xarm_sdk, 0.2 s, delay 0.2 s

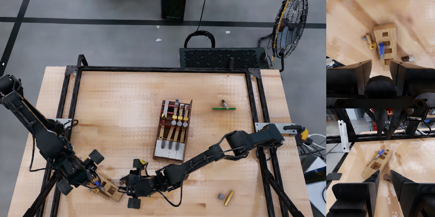R -197 164 47, 6 85 -52, 100 -7 1, 23. L -189 280 87, -27 -30 -92, 74 -67 0, 28. Camera -321 20 1040, 42 -1 -91, 1 -100 2
right.set_servo_cartesian([-197.2, 164.4, 46.6, 179.2, -58.9, 86.7])
right.set_gripper_position(250)
left.set_servo_cartesian([-189.3, 280.4, 86.8, -180.0, 23.5, 47.9])
left.set_gripper_position(297)

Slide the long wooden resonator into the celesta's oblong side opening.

right.set_servo_cartesian([-200.2, 169.0, 45.8, 179.1, -59.4, 86.4])
right.set_gripper_position(242)
left.set_servo_cartesian([-192.5, 275.9, 63.2, -179.7, 23.1, 48.4])
left.set_gripper_position(295)
